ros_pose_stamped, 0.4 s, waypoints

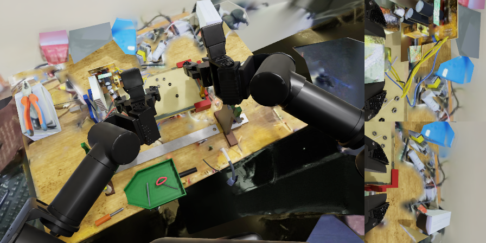R 637 -128 153, 76 10 -64, 14 -99 2, 35. L 617 83 69, 77 10 -64, 14 -99 1, 65. Camera 157 24 823, 40 -9 -91, -21 -98 0
right_pose: {position: {x: 0.6366, y: -0.1276, z: 0.1532}, orientation: {x: -0.902, y: -0.069, z: -0.425, w: 0.021}}
right_gripper: {position: 0.0354}
left_pose: {position: {x: 0.6168, y: 0.0829, z: 0.0688}, orientation: {x: -0.902, y: -0.063, z: -0.426, w: 0.026}}
left_gripper: {position: 0.0652}

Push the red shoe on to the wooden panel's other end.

right_pose: {position: {x: 0.6235, y: -0.1286, z: 0.1653}, orientation: {x: -0.903, y: -0.070, z: -0.422, w: 0.026}}
right_gripper: {position: 0.0358}
left_pose: {position: {x: 0.6157, y: 0.0829, z: 0.0612}, orientation: {x: -0.903, y: -0.062, z: -0.423, w: 0.029}}
left_gripper: {position: 0.0247}
